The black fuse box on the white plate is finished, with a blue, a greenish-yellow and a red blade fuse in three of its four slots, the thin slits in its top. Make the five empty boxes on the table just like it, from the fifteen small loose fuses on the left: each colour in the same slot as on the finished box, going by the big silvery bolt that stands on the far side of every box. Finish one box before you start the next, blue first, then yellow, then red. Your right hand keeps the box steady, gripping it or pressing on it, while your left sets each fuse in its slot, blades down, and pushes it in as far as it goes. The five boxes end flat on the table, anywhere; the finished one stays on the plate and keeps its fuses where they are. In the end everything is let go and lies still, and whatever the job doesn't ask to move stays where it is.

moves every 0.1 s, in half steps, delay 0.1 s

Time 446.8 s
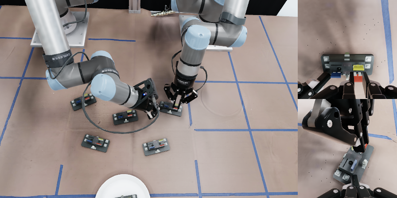C559 R525697354566573516524500403000 L539692353493595471597500476016

L500504502
L500504502
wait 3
L500502500500500500514
L500502500500500500508
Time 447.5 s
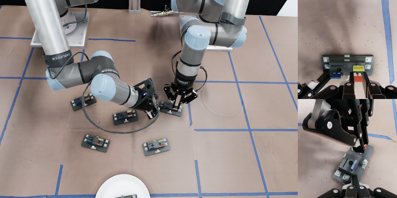C559 R525697354566573516524500403000 L539692354493595471597500476016

L500490498504500498508
L500480498508500498508
L500480496512500496500
L500480492512500496492
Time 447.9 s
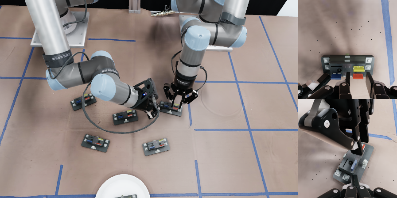C559 R525697354566573516524500403000 L539691354493596473597500476024

L500488492512500496483
L498494492512500496483
L498498492510500498483
L498502494508500498485
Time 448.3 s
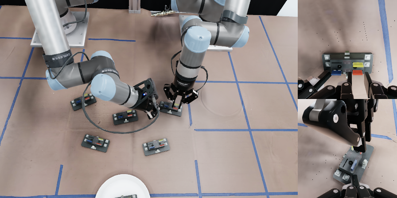C559 R525697354566573516524500403000 L539690353495597478597500476014

L500504496506500498493
L500506498
L500504498
L500506500
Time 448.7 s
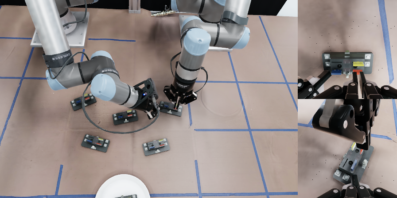C559 R525697354566573516524500403000 L539690353495598480597500476007

L500506500
L502506500
L502506500
L502508500
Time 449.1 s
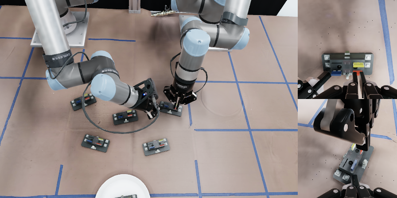C559 R525697354566573516524500403000 L539691353495598480597500476007

L502508500
L502506500
L502504500
hold
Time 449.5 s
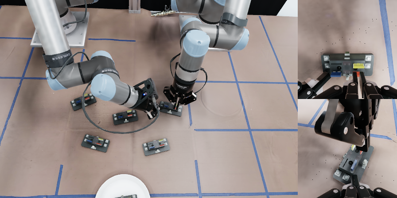C559 R525697354566573516524500403000 L539692353495598480597500476007

hold
hold
L500490500500500500525
L500476500500500500525
L500468500500500500525
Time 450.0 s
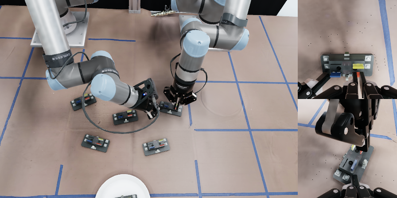C559 R525697354566573516524500403000 L539692353495598480597500476007

R498498500 L504458498500500500525
R498494500 L506454498498500500518
R498490500 L510452498
R498486500 L512450498
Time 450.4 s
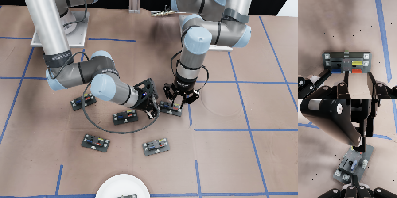C559 R525697354566573516524500403000 L540687353495598480597500476032

R500486500 L510458498
R492478500 L514460498
R482474502 L518460498
R474470504 L522460498
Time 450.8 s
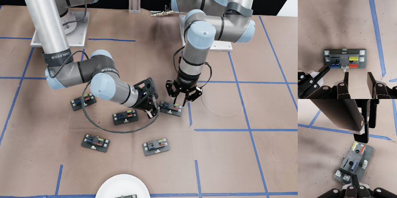C559 R525696354566573517524500403000 L542683353495598480597500476032

R468466504 L524460498
R466464504 L526458498
R464462504 L526458498
R464462506 L526458498
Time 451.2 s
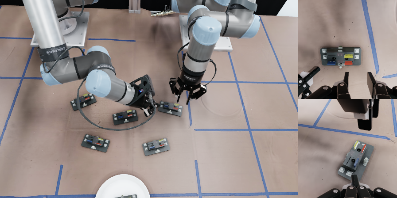C559 R521692354566573517524500403000 L545678353495598480597500476032

R464462506 L526458500
R470468504500500498532 L520468500
R476472502500500498532 L514476498
R482478500500500500532 L508484498
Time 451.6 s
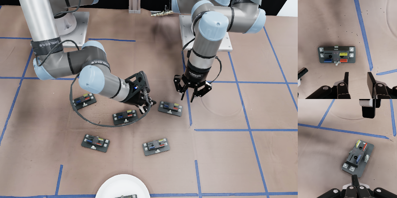C559 R517689355566573517524500403000 L548675353495598480597500476032

R486482500500500500532 L504490498
R488484500500500500519 L502492498
R490486500500500500505 L500494498
R490488500 L500494498
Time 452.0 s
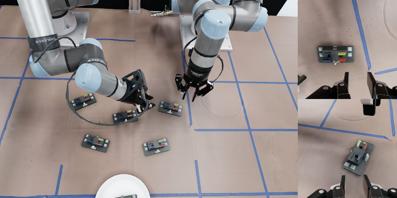C559 R515687355566573517524501403032 L548674353495598480597500476032

R492488498 L498496498
R492490498 L498496498
R494490498
R494490498
